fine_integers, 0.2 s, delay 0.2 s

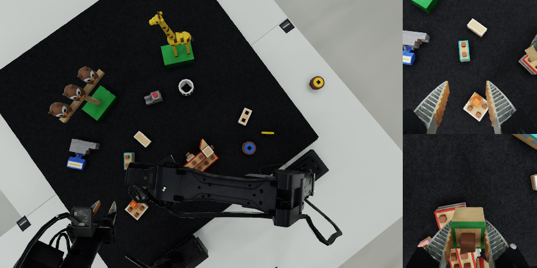R 273 91 137, -1 19 -98, 100 -8 -2, 32. L 303 262 248, 46 -33 -82, -61 -79 -2, 41. Camera 294 -49 833, 5 -3 -100, -57 -82 0
27346,9115,13734,-22041,-20257,-1842,3162,30274,26233,24754,26911,-9177,8431,4068

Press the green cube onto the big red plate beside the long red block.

25273,6856,12460,-20924,-23044,335,948,30274,26233,24754,26911,-9177,8431,4015
